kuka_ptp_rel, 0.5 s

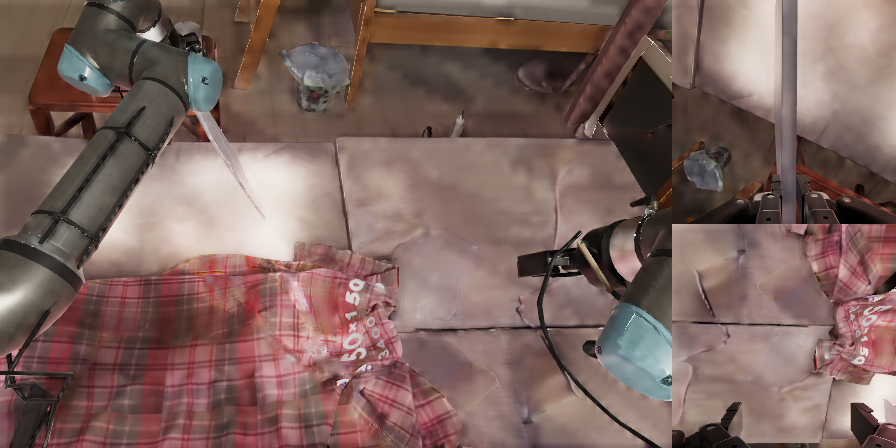R joints 46 -126 111 -95 -71 -42, 376 -422 417, 47 1 -88, -3 100 0, 87. L joints 66 -44 36 -112 -88 -47, 893 131 335, 47 -16 -87, -32 88 -34, 15. Camera -7 1 993, 62 -17 -77, -10 -99 13

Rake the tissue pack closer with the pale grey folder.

L: PTP_REL {A1 -0.10, A2 -0.34, A3 1.80, A4 -1.46, A5 0.28, A6 -0.12}
L: GRIP(0.0)
